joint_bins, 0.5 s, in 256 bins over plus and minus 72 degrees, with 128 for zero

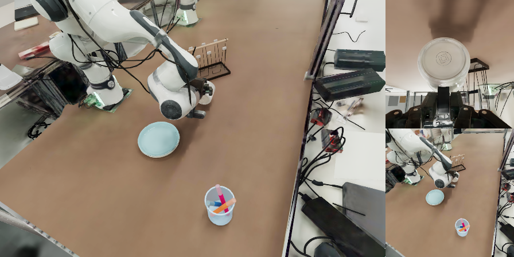R joints -31 32 20 -114 50 105 40, 528 116 136, -14 89 -43, -99 -15 1, 17. Camera 889 -582 738, -36 56 -75, 89 43 -11

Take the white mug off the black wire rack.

128 130 128 129 128 128 127 0
